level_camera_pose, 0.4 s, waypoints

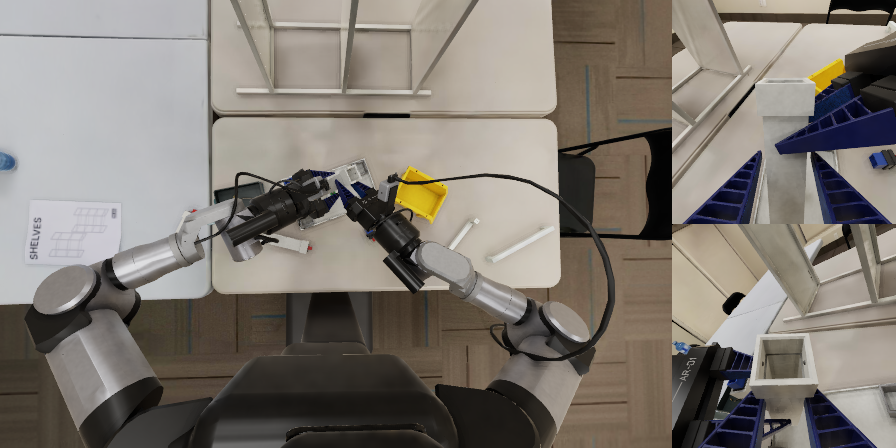R 43 643 128, -61 25 75, 73 54 42, 34. L 27 662 123, 78 45 43, 43 11 -89, 50. Camera 849, 4 100 2, 100 -4 0
R511661282439525575573554542034 L507666281578545543543511411050

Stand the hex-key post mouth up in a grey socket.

R511661282439525575573554542000 L492658276573548548549510414051
